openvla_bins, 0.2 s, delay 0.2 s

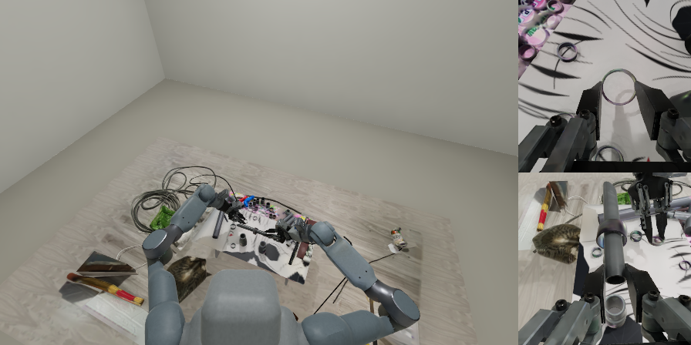R 31 300 1143, -79 16 59, 34 -68 65, 19. L -85 278 1335, 64 58 50, 7 60 -80, 30. Camera 1243, 3 -68 -74

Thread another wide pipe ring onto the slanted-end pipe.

128 128 128 128 128 128 0 119 124 104 94 145 86 0
